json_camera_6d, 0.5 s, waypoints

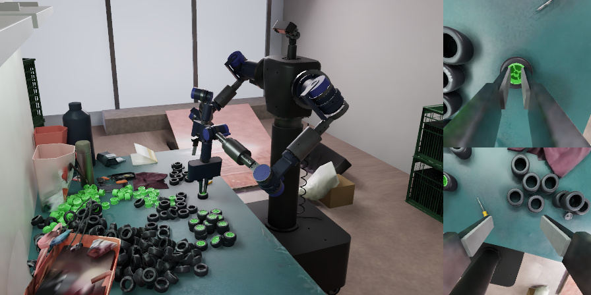R -123 40 2090, -21 96 20, -57 -29 77, 68. L -89 204 1911, -9 85 52, 91 -14 40, 14. Camera 885, 0 -94 -34
{"right": {"position": [-0.123, 0.040, 2.090], "rotation": [-0.791, -0.049, -0.610, -0.573, -0.287, 0.767], "gripper": 0.068}, "left": {"position": [-0.089, 0.204, 1.911], "rotation": [-0.410, -0.506, 0.759, 0.907, -0.141, 0.397], "gripper": 0.014}}

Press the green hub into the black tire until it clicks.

{"right": {"position": [-0.123, 0.040, 2.090], "rotation": [-0.792, -0.050, -0.609, -0.572, -0.288, 0.768], "gripper": 0.068}, "left": {"position": [-0.089, 0.186, 1.903], "rotation": [-0.408, -0.502, 0.762, 0.908, -0.140, 0.394], "gripper": 0.054}}
